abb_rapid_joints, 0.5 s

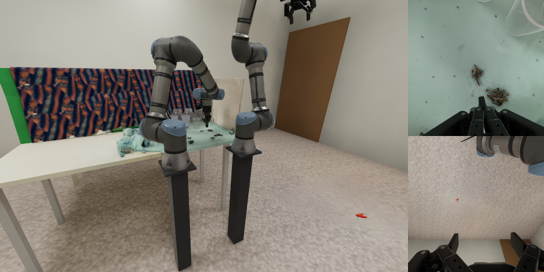R joints -85 -106 32 -12 -61 89, -46 -485 715, 9 -47 -88, 99 10 5, 88. L joints 33 -71 109 -128 -90 -94, 411 -165 59, 0 0 -100, 60 -80 0, 0. Camera -757 422 445, 85 -41 -34, -43 -90 0
T_ROB_R: MoveAbsJ [-84.9,-106.4,31.8,-12.3,-61.4,88.7], vmax, fine, tool0;
T_ROB_R: g_MoveTo 87.6;
T_ROB_L: MoveAbsJ [33.2,-70.8,109.3,-128.4,-90.2,-94.2], vmax, fine, tool0;
T_ROB_L: g_MoveTo 0.0;

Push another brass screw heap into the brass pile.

T_ROB_L: MoveAbsJ [36.8,-66.7,104.7,-128.2,-90.2,-161.7], vmax, fine, tool0;
T_ROB_L: g_MoveTo 0.2;
